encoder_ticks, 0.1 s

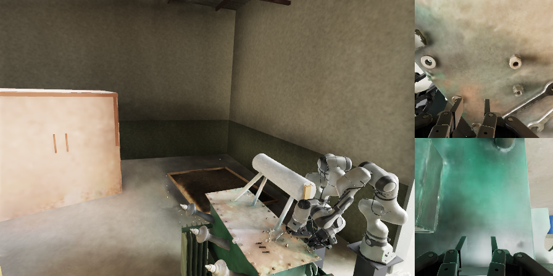R joints 58 30 3 -148 -123 110 -4, 385 61 -60, 93 9 -35, -10 100 0, 35. L joints 28 19 -42 -124 -12 131 -71, 506 52 54, -16 -33 -93, 91 -42 0, 33. Camera 1491 1113 1097, -31 -92 -26, -95 32 0
2712,2388,2078,366,647,3299,2001,35,2361,2259,1571,642,1906,3543,1240,33

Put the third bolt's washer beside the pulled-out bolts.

2712,2388,2078,366,647,3299,2001,36,2375,2202,1538,573,1851,3565,1265,35
